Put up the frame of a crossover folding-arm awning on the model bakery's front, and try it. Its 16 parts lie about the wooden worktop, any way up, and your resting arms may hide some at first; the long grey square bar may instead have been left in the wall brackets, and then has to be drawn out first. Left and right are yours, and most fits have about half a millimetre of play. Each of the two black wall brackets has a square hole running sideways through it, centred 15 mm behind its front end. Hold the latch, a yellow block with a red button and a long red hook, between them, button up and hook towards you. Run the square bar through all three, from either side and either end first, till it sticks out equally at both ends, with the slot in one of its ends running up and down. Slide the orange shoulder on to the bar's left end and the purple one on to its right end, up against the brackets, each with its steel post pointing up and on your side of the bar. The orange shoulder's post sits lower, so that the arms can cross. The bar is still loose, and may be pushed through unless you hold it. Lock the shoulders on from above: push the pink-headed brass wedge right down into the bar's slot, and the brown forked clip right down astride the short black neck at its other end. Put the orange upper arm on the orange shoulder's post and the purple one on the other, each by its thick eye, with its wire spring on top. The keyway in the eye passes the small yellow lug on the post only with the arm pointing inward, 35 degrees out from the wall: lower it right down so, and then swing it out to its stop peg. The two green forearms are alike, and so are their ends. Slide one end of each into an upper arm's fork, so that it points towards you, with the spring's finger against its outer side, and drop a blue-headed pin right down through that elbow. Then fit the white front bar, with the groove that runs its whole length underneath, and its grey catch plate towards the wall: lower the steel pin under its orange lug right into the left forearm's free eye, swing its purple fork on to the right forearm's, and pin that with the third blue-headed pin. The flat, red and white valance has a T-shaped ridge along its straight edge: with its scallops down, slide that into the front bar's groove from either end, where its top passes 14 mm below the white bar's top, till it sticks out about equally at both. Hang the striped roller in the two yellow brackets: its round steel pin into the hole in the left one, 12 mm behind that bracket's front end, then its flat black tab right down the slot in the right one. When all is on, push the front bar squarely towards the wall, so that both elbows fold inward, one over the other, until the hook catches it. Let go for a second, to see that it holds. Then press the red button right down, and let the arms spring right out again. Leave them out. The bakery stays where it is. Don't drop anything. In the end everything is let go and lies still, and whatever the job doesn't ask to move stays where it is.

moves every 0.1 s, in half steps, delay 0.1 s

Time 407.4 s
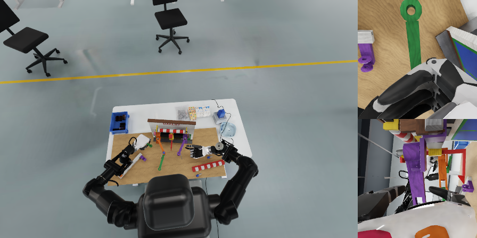C561 R513774344406483528484598508035e588709297 L441793355523597507560481578014e388730271

L547466402511522491490
L553470404512524497490
L557476403510528501490
L564476409512530505490
